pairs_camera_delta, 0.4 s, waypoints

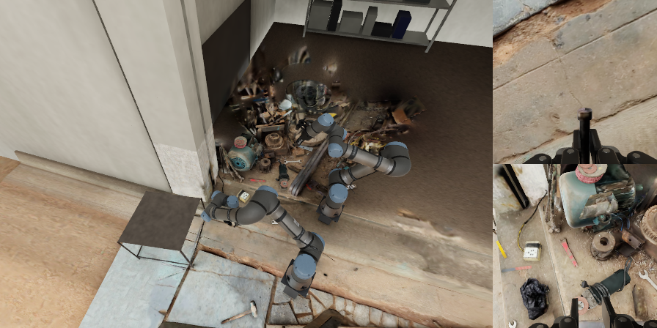R 326 -135 1632, -41 38 83, 55 -63 55, 26. L -71 443 1812, 5 66 75, -73 -49 48, 12. Camera 1882, 0 -65 -76

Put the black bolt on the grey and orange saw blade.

R: grip=+1 | L: position x=+90 y=-77 z=+97 rotation rx=-2.3 ry=+3.9 rz=+3.7 grip=-12
